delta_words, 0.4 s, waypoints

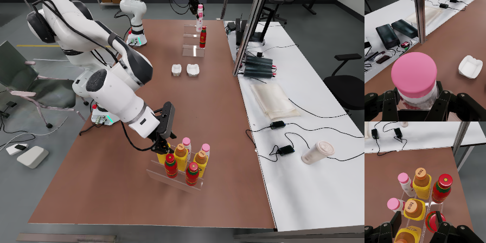R -38 559 301, 52 85 -4, -10 1 -99, 62. L 166 588 1599, 46 70 -55, -78 1 -63, 56. Camera 930, 0 80 59, 100 0 0

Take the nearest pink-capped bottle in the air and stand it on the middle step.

R left 38 down 4 near 33 cw 4 open 1 L right 0 tipaway 0 close 16
